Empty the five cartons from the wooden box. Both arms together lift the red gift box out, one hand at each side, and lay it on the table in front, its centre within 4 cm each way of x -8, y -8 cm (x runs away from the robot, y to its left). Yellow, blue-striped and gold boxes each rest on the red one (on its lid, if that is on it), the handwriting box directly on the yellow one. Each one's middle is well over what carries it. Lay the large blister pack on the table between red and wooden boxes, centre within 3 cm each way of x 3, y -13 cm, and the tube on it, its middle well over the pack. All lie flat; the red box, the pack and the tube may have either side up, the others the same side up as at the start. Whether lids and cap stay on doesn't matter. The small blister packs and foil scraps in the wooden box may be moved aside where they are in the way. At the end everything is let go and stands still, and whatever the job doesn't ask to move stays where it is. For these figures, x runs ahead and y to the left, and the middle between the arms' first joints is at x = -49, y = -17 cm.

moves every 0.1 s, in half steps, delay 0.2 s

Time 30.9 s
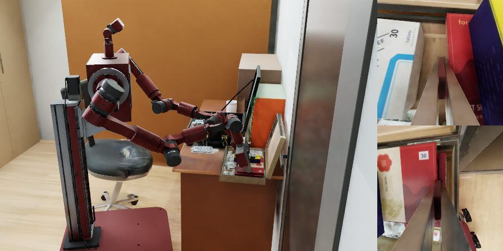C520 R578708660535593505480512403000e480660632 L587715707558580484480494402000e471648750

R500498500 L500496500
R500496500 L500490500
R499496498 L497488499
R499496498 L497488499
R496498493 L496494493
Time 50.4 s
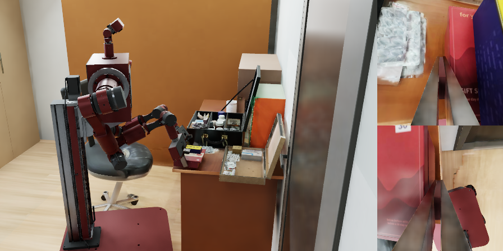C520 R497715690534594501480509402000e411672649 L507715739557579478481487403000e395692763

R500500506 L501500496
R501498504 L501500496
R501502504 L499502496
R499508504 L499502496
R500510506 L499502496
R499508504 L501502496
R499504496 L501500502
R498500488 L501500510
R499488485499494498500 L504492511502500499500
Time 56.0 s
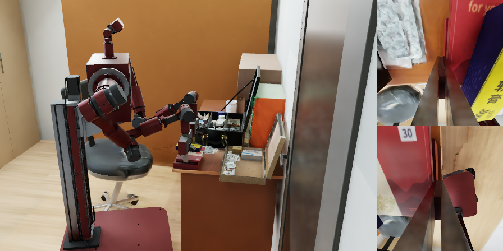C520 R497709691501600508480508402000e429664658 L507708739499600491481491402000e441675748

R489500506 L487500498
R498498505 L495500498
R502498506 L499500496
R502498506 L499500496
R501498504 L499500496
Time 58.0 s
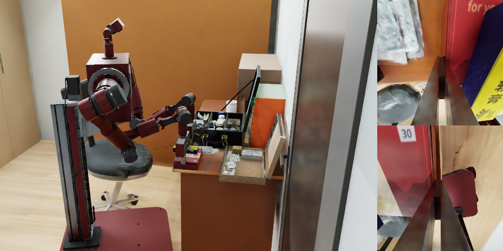C520 R494712691501600508480508402000e425665657 L504712739499600491482491402000e437677748

R501500504 L499506496
R499500496 L502502506
R498500488 L503500514
R499496484501498497500 L503492514
R497492480499496496500 L503482514
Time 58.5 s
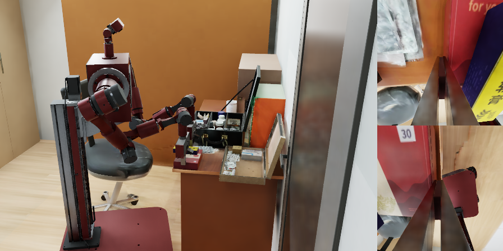C520 R494712691501600509480509402000e424666656 L504713740498600490481490402000e437677749

R505476477495490487500 L504460511
R511460477495482479500 L504442507
R514464478495484480500 L507452502501500497500
R516476480495488485500 L508468499501500496500
R524482477494484481500 L510474499500500481500
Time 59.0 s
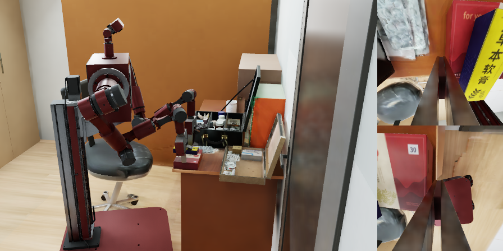C520 R496706686513599507492509401000e422669653 L504704742498600490481490402000e439676749

R529484473494480477500 L510474499500500468500
R542488462493476473500 L515468499499498454500
R554488454492474469500 L523458499498496439500
R543492464494482477500 L520462497498498444500
R526496476497488484500 L516466497498498452500
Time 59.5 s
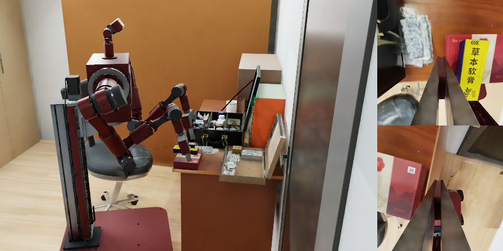C520 R504702678531595506510503401000e422674647 L509695741528596490479496402000e434680750

R511498490497494492500 L513478500499498466500
L504488501500500481500
L502494499499500492500
hold
hold
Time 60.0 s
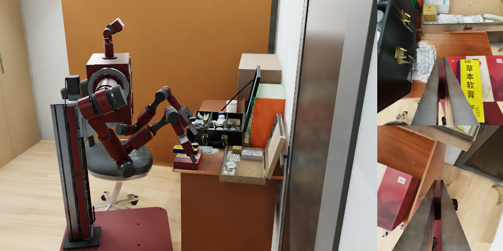C520 R509701674540592506518499402000e423679641 L512688741557581489480501402000e419687755

hold
R509498497501496497530 L510502499500500500540
R518498492503492497530 L520502495500500500540
R542498479506482492513 L543504490499500498540
R562494472507474485500 L564506484499502498540
R588494466510464480500 L588508480499502498526
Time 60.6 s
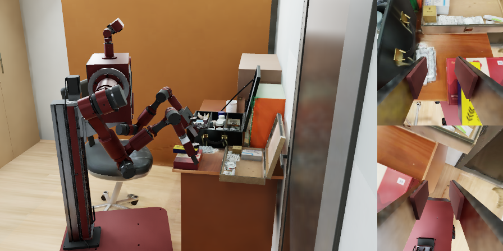C520 R511701673541591510523500403031e425680638 L515689740557581489480501402047e421687756

R607496466513458477500 L606508476499502496505
R616500473515458476500 L614508474
R617504483513456477500 L614508474499502496500
R600506491512462479500 L616506473
R583506495511470482500 L616508473499502496500
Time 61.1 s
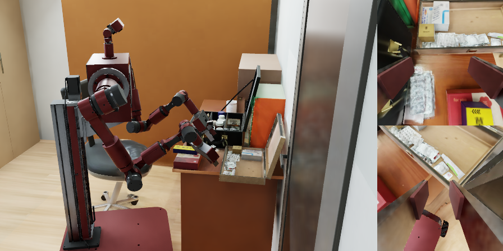C520 R537700667549579537557502418031e439686620 L540692734559580488478501402080e436681756

R554504498507482489500 L616506473
R535502497502490495500 L616508475501502496500
R515500499501494497500 L614516474
R504500499 L608526476499502496500
L587528483
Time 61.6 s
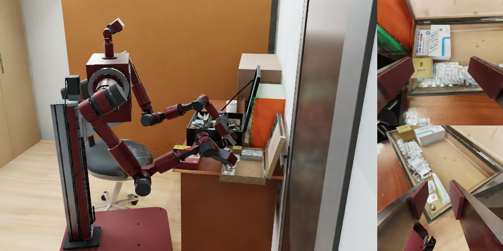C520 R553701666548571552573500432031e451687608 L571696727561578486477501403080e455669757

L570530489
L545522491
L528510495
L514504497
L504500499
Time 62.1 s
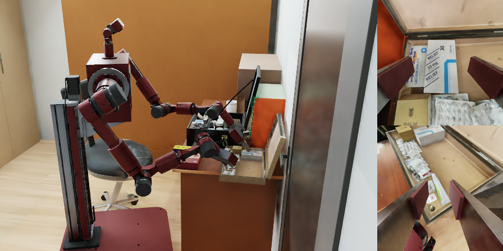C520 R553701666548570552573500432031e451686608 L589704724562577485476501403080e468657758

hold
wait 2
L506508498499502498500
L511516496
L511526496
L513532495
